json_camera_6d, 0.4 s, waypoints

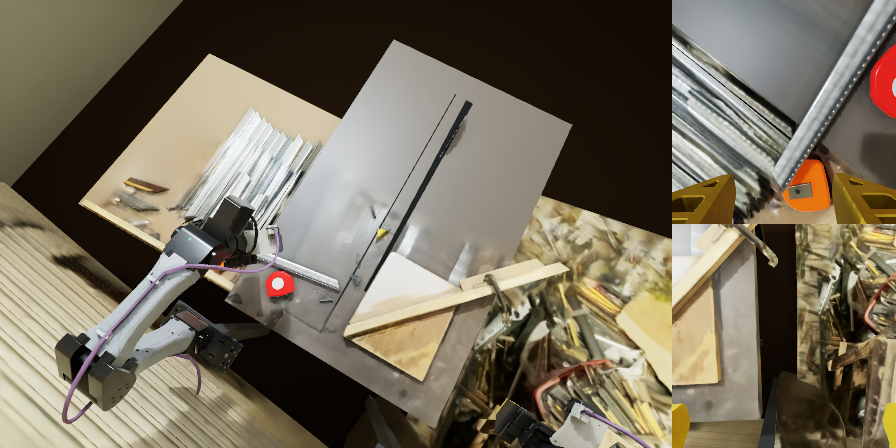R 352 348 650, 24 -13 96, 85 51 -14, 93. L -203 45 897, 18 2 98, 12 99 -4, 44. Camera 1017, 0 -25 -97
{"right": {"position": [0.352, 0.348, 0.650], "rotation": [0.468, -0.853, -0.233, 0.851, 0.506, -0.142], "gripper": 0.093}, "left": {"position": [-0.203, 0.045, 0.897], "rotation": [0.976, -0.126, -0.177, 0.120, 0.992, -0.043], "gripper": 0.044}}

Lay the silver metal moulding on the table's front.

{"right": {"position": [0.352, 0.348, 0.650], "rotation": [0.468, -0.853, -0.233, 0.851, 0.506, -0.142], "gripper": 0.093}, "left": {"position": [-0.181, 0.084, 0.975], "rotation": [0.935, 0.332, -0.125, -0.346, 0.932, -0.112], "gripper": 0.044}}
